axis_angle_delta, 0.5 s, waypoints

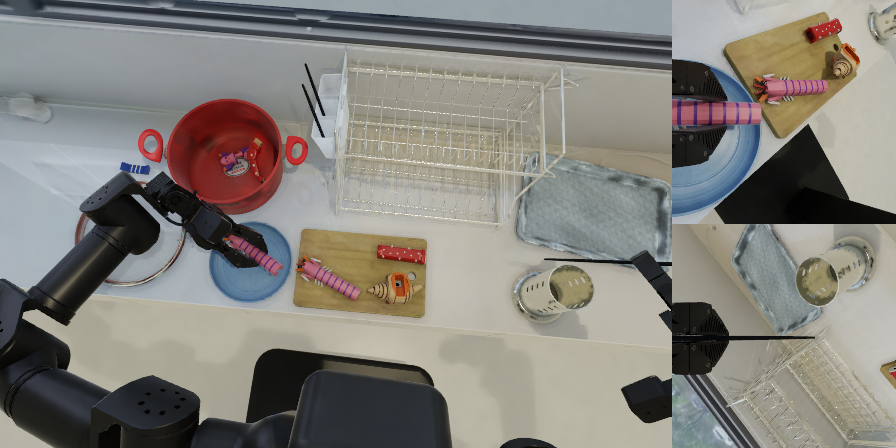R 348 -419 363, 76 2 -65, 39 79 47, 5. L 339 239 73, -16 -58 -80, -86 48 -18, 29. Camera 147 35 1019, 29 4 -96, 13 -99 0

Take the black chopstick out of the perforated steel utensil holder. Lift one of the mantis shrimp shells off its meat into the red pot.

right position: 2.4 7.4 -3.9; rotation: 0.84 0.43 -0.33 32.2; gripper: 0.0
left position: -0.2 0.1 -1.4; rotation: -0.19 0.98 0.06 0.3; gripper: 0.0
